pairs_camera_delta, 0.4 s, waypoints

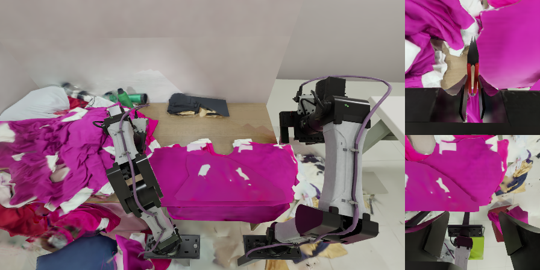R 317 21 632, 2 15 99, 100 0 -2, 87. L -270 84 799, 6 33 94, 99 8 -9, 16. Camera 822, -1 -63 -78

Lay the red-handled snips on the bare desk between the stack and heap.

L: position x=-32 y=+98 z=-20 rotation rx=+1.5 ry=+5.1 rz=+6.8 grip=-16
